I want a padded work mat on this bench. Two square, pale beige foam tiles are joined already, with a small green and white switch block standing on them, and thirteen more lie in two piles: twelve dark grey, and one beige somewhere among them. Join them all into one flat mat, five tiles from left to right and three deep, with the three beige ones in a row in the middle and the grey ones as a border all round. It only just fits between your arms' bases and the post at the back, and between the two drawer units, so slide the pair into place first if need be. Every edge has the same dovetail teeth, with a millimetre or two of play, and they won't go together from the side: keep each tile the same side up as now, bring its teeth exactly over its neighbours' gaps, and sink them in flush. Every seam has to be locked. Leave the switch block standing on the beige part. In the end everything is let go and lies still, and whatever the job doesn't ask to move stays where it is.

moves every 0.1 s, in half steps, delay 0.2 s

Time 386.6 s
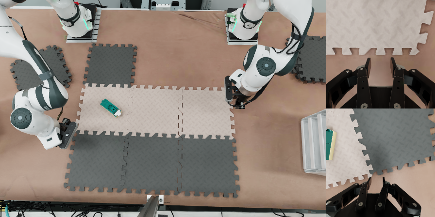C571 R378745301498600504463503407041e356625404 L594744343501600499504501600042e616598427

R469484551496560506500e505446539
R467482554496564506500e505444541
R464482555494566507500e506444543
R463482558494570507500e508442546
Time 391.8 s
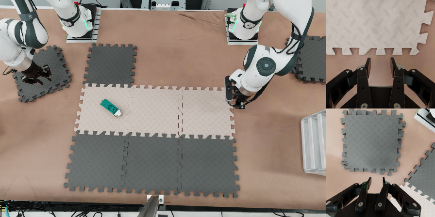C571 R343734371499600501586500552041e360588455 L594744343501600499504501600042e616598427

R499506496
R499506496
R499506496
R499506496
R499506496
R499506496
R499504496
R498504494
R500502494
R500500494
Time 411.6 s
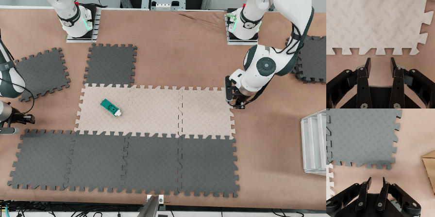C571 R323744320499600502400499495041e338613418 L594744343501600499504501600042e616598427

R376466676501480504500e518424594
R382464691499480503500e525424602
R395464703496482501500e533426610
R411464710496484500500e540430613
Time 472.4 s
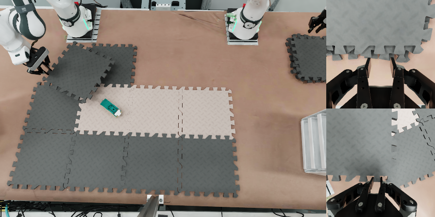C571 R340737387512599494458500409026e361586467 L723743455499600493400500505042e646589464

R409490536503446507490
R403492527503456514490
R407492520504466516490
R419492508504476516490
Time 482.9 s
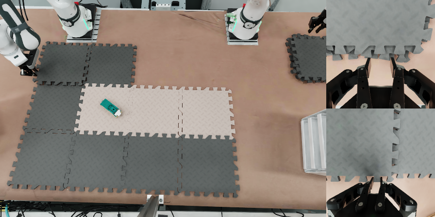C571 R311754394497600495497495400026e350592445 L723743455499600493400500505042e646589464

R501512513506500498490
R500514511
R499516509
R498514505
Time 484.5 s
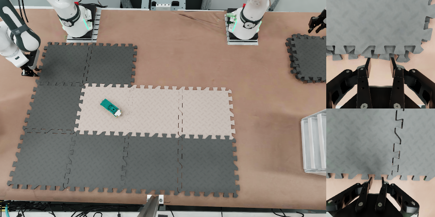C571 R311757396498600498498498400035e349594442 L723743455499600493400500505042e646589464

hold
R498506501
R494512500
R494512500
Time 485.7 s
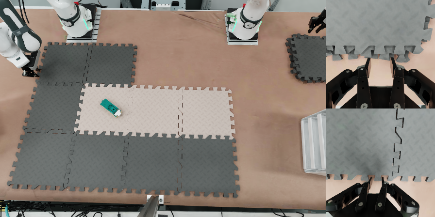C571 R311758396498600499498499400035e348594441 L723743455499600493400500505042e646589464

R517502500
R517502500
R514502503
R508500503498502501505
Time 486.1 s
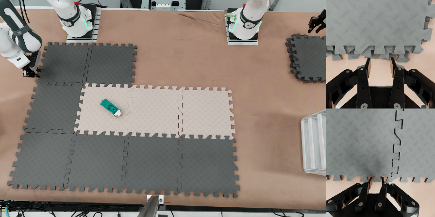C571 R312758395498600499498499400035e348594441 L723743455499600493400500505042e646589464

R502496506498502501505
R502478506498502501507
R502458506
R504426505
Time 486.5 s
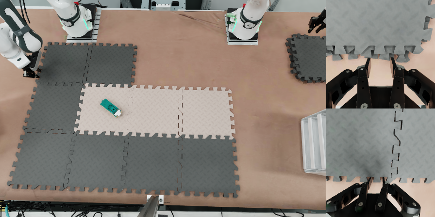C571 R312758395498600499497499400039e349594442 L723743455499600493400500505042e646589464

R509396505
R513406506
R517428506494500496500
R519458510494500496500
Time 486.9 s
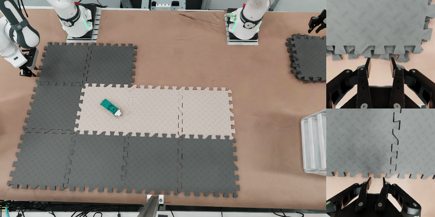C571 R310752395497600500497500400042e350592447 L723743455499600493400500505042e646589464

R520482513
R517494515
R513496512
R512494508
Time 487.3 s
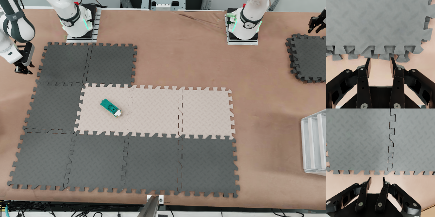C571 R311745394497600498496498400042e353589456 L723743455499600493400500505042e646589464

R508492503
R504490500
R502492499
R500496500
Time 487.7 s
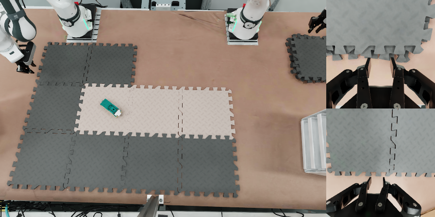C571 R313745396498600499497498400042e353588457 L723743455499600493400500505042e646589464

hold
hold
hold
hold
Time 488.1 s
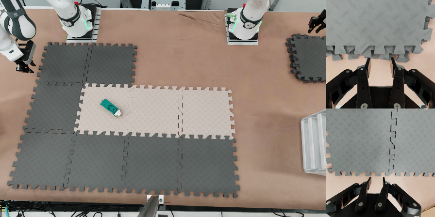C571 R313744396498600497497497400042e353588459 L723743455499600493400500505042e646589464

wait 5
L499506486494500500500
L498512473489500500500
L497514475489502500500
L499522486
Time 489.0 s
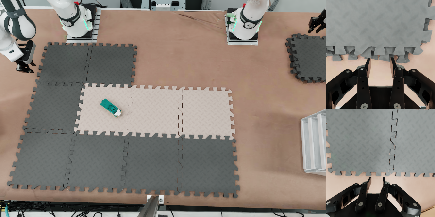C571 R313744396498600497497497400042e353588459 L723743454499600490400500504042e647589464

L503526497
L505524502
L507524506
L506522509
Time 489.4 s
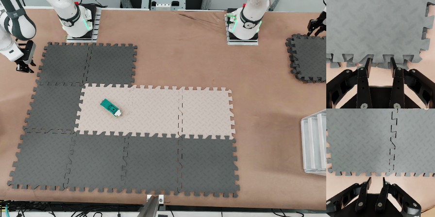C571 R313744396499600497497497400042e353588459 L722745450499599485400500504042e648590460

R497500497 L506520509
R497500497 L506518509
R496498495 L506514510
R499500496 L507512512
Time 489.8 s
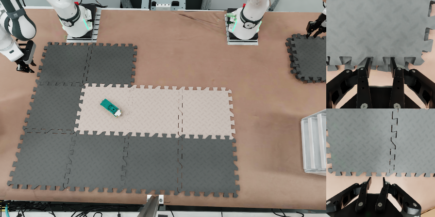C571 R313745396499600498497498400042e353588458 L722748450498599486400499504042e651591456

L507512512
L507510512
L505510513
L505510513
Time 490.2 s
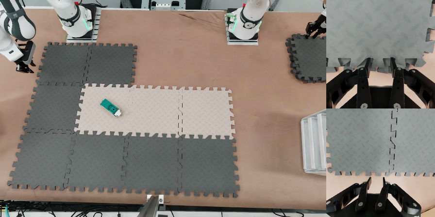C571 R313745396498600498497498400042e353588458 L722749450498599486400499504042e652592454

L505508513
L507506512
L507506512
L507504512
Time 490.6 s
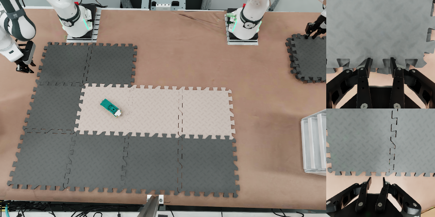C571 R313745396498600498497498400042e353588458 L722750449498599486400498504042e653593453

L505504513
L505504513
L504502509
L500502504
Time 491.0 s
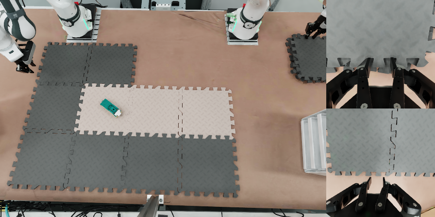C571 R313745396498600498497498400042e353588458 L723750450499599486400499505042e653593453

hold
L497500499500500500460
L497500499500500500460
L497500499500500500460
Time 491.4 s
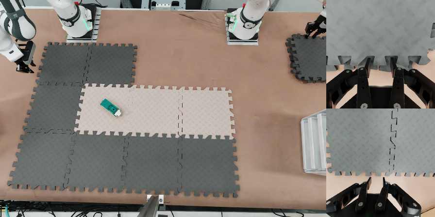C571 R313745396498600498497498400042e353588458 L723751451499599487400500505042e654593453

L497500499500500500474
L497500499500500500474
L497500499500500500475
hold
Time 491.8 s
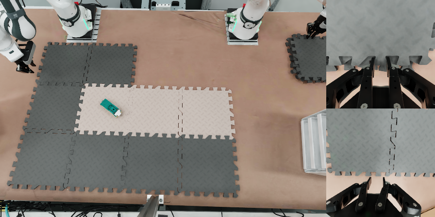C571 R313745396498600498497498400042e353588458 L723751451499599487400500505025e654593453

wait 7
R503476497500498500500 L497476497
R507454495500496500500 L493454494500504500490
R529442482500486496500 L476448473500518500490
R549434472501476491500 L458446448496532500490
R567438463501466487500 L438458425490542502490
R582446457500462483500 L427468419490548502490
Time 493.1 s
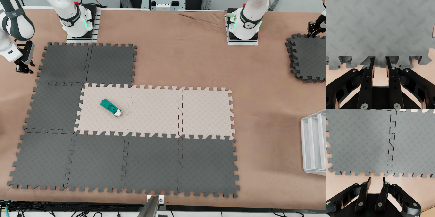C571 R314742394500600498500498400042e354588460 L723748451499600492401500511025e651592455

R588456457502462482500 L425474420492550501490
R588462457503464481500 L426478422494554502490
R587464459505468481500 L429480423494554500490
R588464461505472481500 L431480424494556500490
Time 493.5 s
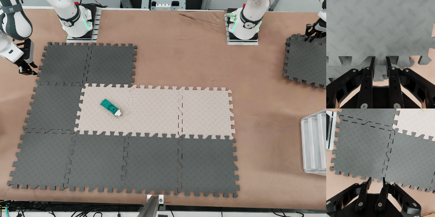C571 R325735387507600499517498402042e356587465 L714746440496599491406499534025e645589462

R586464462506476483500 L430480427494556500490
R585466464506478483500 L429480429496556501490
R586468466509480484500 L428480432496554501490
R584470469509484484500 L426478433496554501490
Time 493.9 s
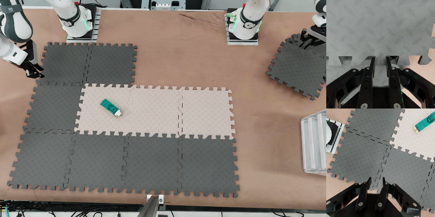C571 R338731381516599503530498405042e358587464 L704745429493599491419499558025e642588463

R584472469510488483500 L424478433496554501490
R583476469510490483500 L423478436496554501490
R583478471510494483500 L422478438497552503490
R581480472510496483500 L421478441497552503490
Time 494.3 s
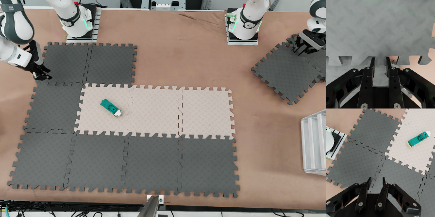C571 R352726376524597507537497407042e359587463 L693745419491599493437500577025e640588464

R582478474510498483500 L420478444497550503490
R583478476513500484500 L420480444499550503490
R584476478513502484500 L418480446499550503490
R584476480513504484500 L417480449499548503490
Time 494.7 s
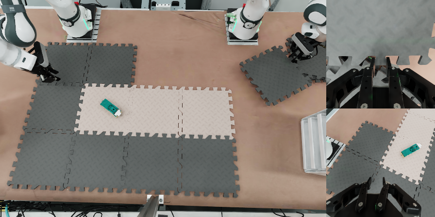C571 R366722372533594511539497408042e360587460 L682745409490599495458500591025e638588463

R585476481513504484500 L416480451499548503490
R586476483514502486500 L415478454499546503490
R587476485512500487500 L413478455500544504490
R587476487512500487500 L412478457500542504490
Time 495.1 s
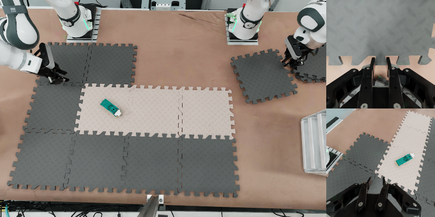C571 R379719369541590515539497408042e362588457 L670744400489599498481500598025e636587462

R589476491514498486500 L411478460500540504490
R588476493514496486500 L411478460500538504490
R587476496514494486500 L409478461500536504490
R585478498515492488500 L407478461500534504490
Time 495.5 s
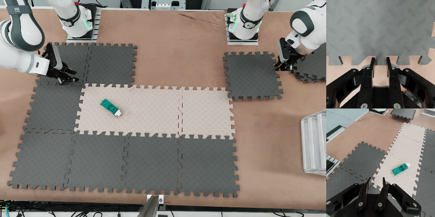C571 R394715367548586519540497409042e363588455 L658744394489599500502500600025e634587460

R586478500515492488500 L408478463501532504490
R587478502515490488500 L409476465501530504490
R585478503515490488500 L408478468501528504490
R581478503513490489500 L407478470501526504490
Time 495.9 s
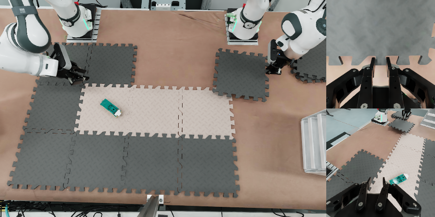C571 R408711368554581525545498411042e365589451 L644744389490599502520500598025e632587458

R552486501510494494500 L406480475501524504490
R525492499510498498500 L405482477504522505490
R506496498507500502500 L405482482503518503490
R497498497507502502500 L403484484503516503490
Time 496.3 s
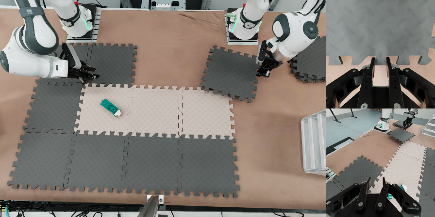C571 R420708368557576531550498413042e367590448 L630743385490599503534501594025e629587458

R495498498507502502500 L403486489505512502490
R494498500507504502500 L402488491505510502490
R493498498505502502500 L403488495505508502490
R493500498 L402490498504506500490
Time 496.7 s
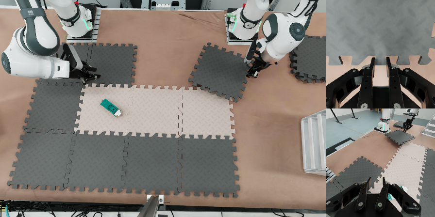C571 R421708368557576532550499414042e368590447 L616742383489599503544502590025e627587457

R493500498 L403492504506502500490
R494502500 L402494509506500500490
R494502502 L404494512506496500490
R496502501 L405496516506494500490
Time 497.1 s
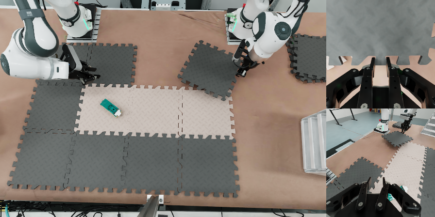C571 R420708368558575533549500413042e368591447 L601741384489599504548502588025e624587458

R497502503 L407496520504490500490
R497502503 L406496524504488500490
R497502503 L408496528504486500490
R497502503 L409496530502484499490
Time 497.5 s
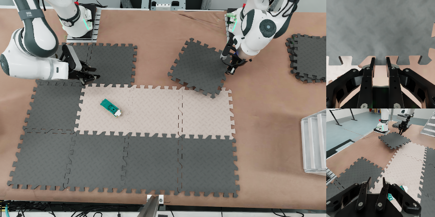C571 R420708368558575533549500413042e368591446 L588740389489599505547501588025e622587458

L410496533502480499490
L411496537500478500490
L413496541500476500490
L414498545500474500490
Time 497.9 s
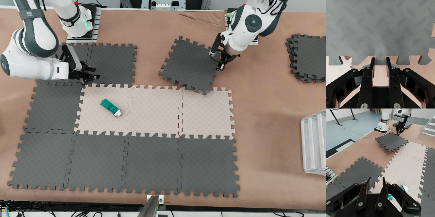C571 R420708368557575533550501413042e368591446 L575740395489599505541500591025e619587460

L418498549503474501490
L419500551503474501490
L421500551502474499490
L419500551502474499490
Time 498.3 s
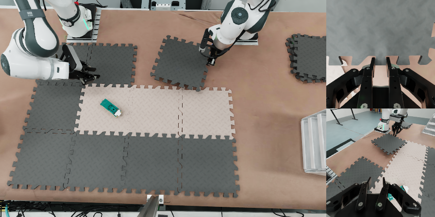C571 R420708368557575533550501413042e368591446 L562739402488599503530501595025e617587461

L417500550500474500490
L411498548500474500490
L407498541501476497490
L403498536500478496490
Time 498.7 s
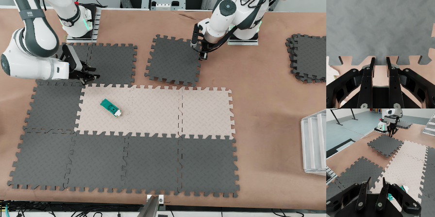C571 R420708368557575533550501413042e368591446 L552739411488599501519501598025e615587463

L401500522498482490490
L407502509499486487490
L420504499499490487490
L435510489501494487490
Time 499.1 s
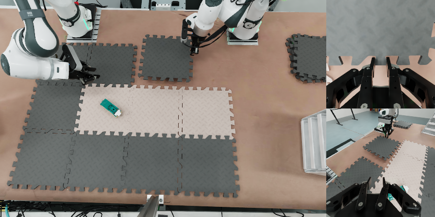C571 R420708368557575533550501413042e368591446 L539739418489599498509502600025e611588462

L450512483500496485490
L460514481500498485490
L466512479500498485490
L473510481499498487490
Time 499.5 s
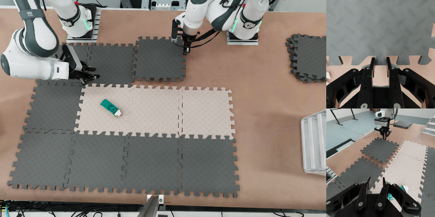C571 R420708368557575533550501413042e368591446 L530740419494600498507503600025e606590457

L482512481498496490490
L489514483499496492490
L495516483499498492490
L497516482498498494490
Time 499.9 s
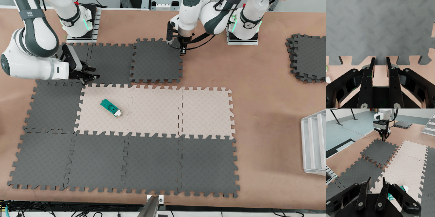C571 R420708368557575533550501413042e368591446 L526742419497600498507502600025e602591452

L496512480498498494490
L495506481496498495490
L494502479
L492500480
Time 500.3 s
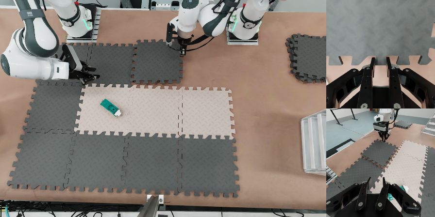C571 R420708368557575533550501413042e368591446 L527744419498600499507501600025e601592450

L492498480
L492498480
L493500483
L498500490
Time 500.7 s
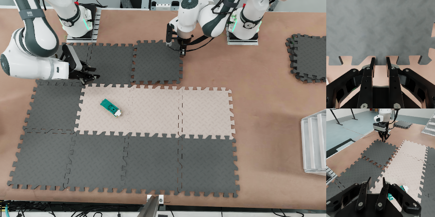C571 R420708368557575533550501413042e368591447 L526744418499600498506502600025e600593450

L502502495
hold
hold
L503498501
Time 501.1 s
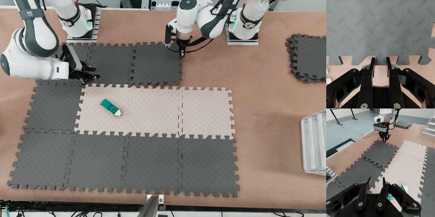C571 R420708368557576533550501413042e368591447 L526744416499600497506503600025e600593448

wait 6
L501498504
L502498506
L501498508
L502500510500502500490
L502500510
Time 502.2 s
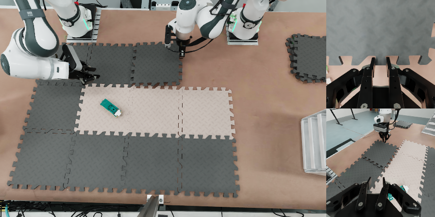C571 R420708368557576533550501413042e368591447 L526744417500600497506503600025e599593448

L503502507
L505504507
L506506504
L506510504
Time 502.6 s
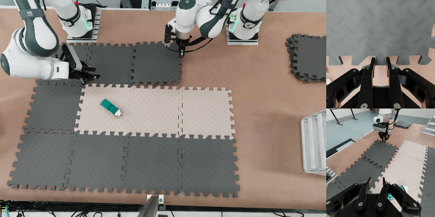C571 R420708368557576533550501413042e368591447 L525744417500600497506503600025e599593449

L506512504500498500490
L506516504
L508518503
L507520502
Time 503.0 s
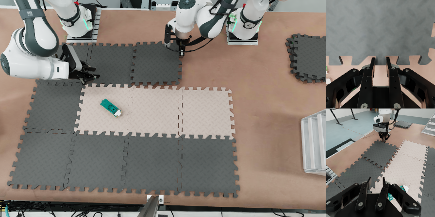C571 R420708368557576533550501413042e368591447 L525745417500600497506503600025e599593448

L505520502501498502490
L503520501
L501518502
L498518501500498504490
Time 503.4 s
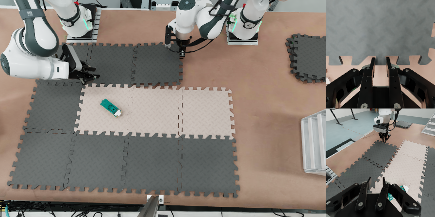C571 R420708368557576533550501413042e368591447 L527746417501600497505503600025e599594448

L500520500
L500520500
L501522502500496504490
L501522502
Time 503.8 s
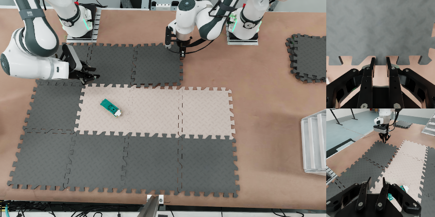C571 R420708368557576533550501413042e368591447 L527747417502600496505504600025e598594447

L501522502
L501520502
L500520500
L498520501
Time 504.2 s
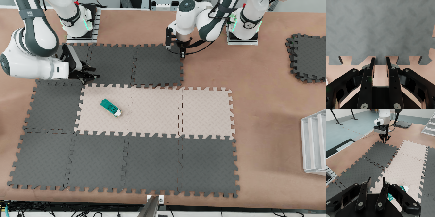C571 R420708368557576533550501413042e368591447 L527749417502600496504504600025e597595446

L499518503
L497518503
L498518505500500504490
L496518506
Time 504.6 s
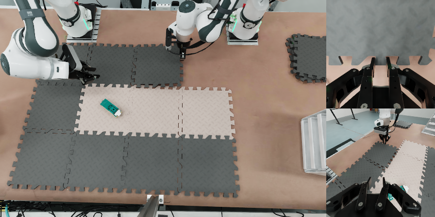C571 R420708368557576533550501413042e368591447 L527750417502600495504504600025e596595445

L496518506501502504490
L495518509
L494518507501504504490
L494518507
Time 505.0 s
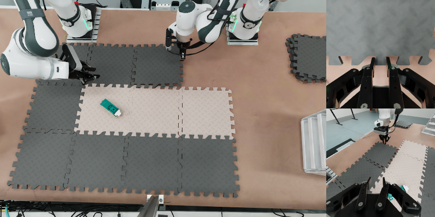C571 R420708368557576533550501413042e368591447 L527751417502600495504505600025e596596445

L492518507
L492518507501504504490
L491518510501506502490
L492518507
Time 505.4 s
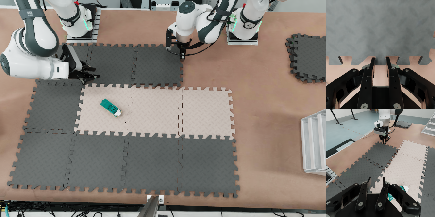C571 R420708368557576533550501413042e368591447 L527752417502600495505505600025e595596444

L494516507503502501490
L495516504
L497514503502498499490
L497514503
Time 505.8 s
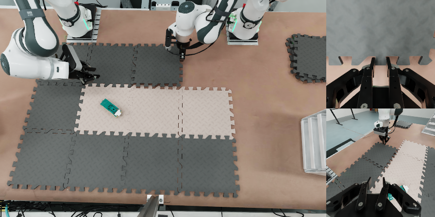C571 R420708368557576533550501413042e368591447 L527752417502600494506506600025e595596444

L497512503
L497512503
L496510501
L496510501
